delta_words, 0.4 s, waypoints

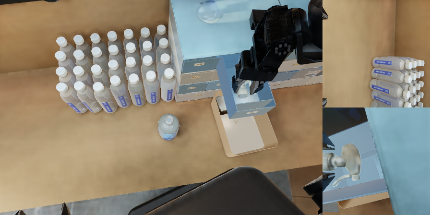R 233 558 262, 3 99 -14, 99 -5 -13, 36. L -308 641 -42, -10 57 81, 99 -3 15, 107. Camera 844, 0 94 34, 100 0 0

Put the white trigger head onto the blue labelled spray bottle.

R right 1 down 10 near 3 tipaway 0 open 1
